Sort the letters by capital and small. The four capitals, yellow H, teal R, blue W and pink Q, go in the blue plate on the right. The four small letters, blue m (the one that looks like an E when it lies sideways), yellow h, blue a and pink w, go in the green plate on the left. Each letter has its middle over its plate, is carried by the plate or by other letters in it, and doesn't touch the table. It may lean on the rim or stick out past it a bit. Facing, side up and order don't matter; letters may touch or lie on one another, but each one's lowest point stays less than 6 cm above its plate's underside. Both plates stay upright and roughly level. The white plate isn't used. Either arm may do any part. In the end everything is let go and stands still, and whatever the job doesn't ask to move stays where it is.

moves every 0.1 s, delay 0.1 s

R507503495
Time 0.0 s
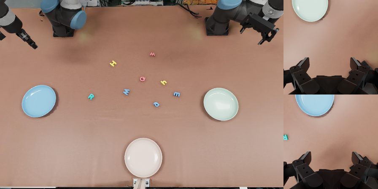C570 R360690386502600500426502567085 L623685384501600499427502569085

R513507490500499500500
R526514481
R533520476500498500500
R543528469501498500460
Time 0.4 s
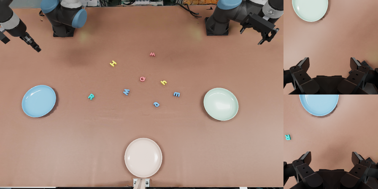C570 R365692381502600500425502567085 L623685383501600499427502569085

R546534467501497500460
R548539465501498500460
R548540466500498501474
R547542467501498501488
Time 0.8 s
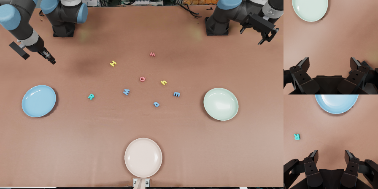C570 R382704368502600500423502564050 L623685383501600499427502569085

R546542468501497501500
R544544468501497500500
R543545469500497500500
R541548470
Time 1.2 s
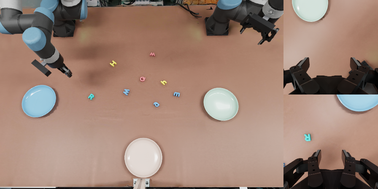C570 R398719356501600500421501562044 L623685383501600499427502569085

R540550471500498501500
R536552474500498501500
R533552476500497501500
R523546484
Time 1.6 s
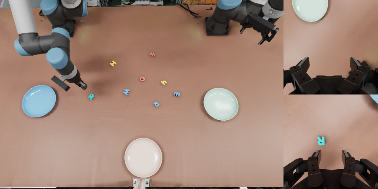C570 R412737346501600500420501559044 L623685383501600499427502569085

R516541489501498500500
R507529496
R503522498
R500510501
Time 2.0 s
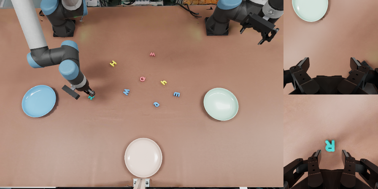C570 R418750341501600500418501558044 L623685383501600499427502569085

R500506502
R500503503
R500503503
R500503503
R500503503
R500502502
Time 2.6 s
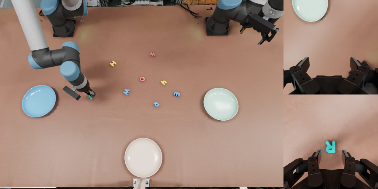C570 R418751341501600500418501558044 L623685383501600499427502569085

hold
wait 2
R500506499
R500511497
R501515496500499501500
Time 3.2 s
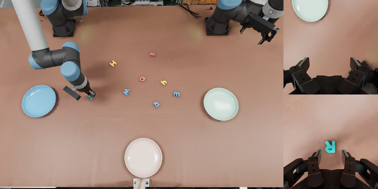C570 R418753341501600500418500558044 L623685383501600499427502569085

R501514497
R500514498
R500514498
R500512499
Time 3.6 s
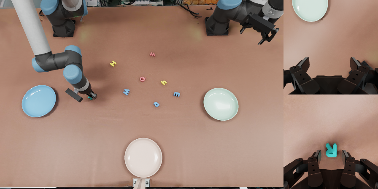C570 R418758341500600500418500557044 L623685383501600499427502569085

R500509499
R499503500500499500460
R499500499500499500460
R499498500500500500460
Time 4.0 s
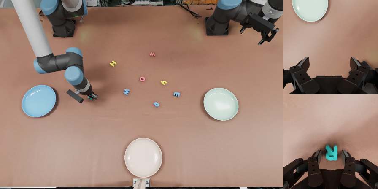C570 R419761341500600500418499557037 L623685383501600499427502569085

R500498499499500500470
R500498499499500500476
R500498498499500500476
R499498499500500500476
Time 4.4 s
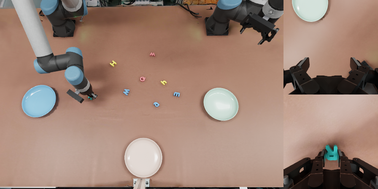C570 R419761341500600500417500556024 L623685383501600499427502569085

R499498499
R500498499
R500498498
R500498499
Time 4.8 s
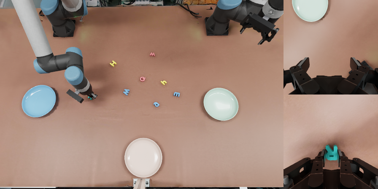C570 R418761341500600501417499556024 L623685383501600499427502569085

hold
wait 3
R498491499 L493503496500504500500
R496483499 L485506492500508500500
R482472496 L472514485500512500500
